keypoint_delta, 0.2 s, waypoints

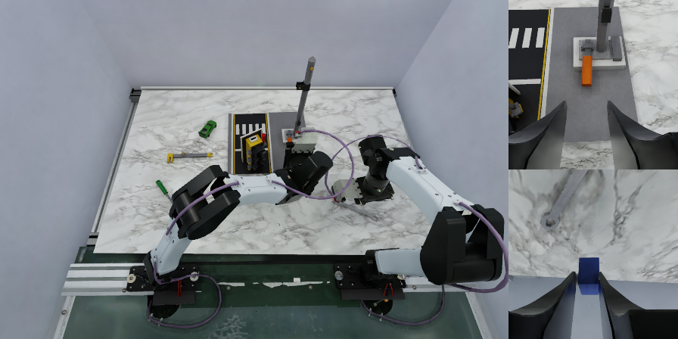R 393 762 337, 19 98 4, -14 -1 99, 20. L 136 731 482, 0 26 97, 100 -2 1, 38. Camera 840, 0 87 49, 100 0 0

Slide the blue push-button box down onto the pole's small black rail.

R500499501493501521499501482 L500500500504500500495500500
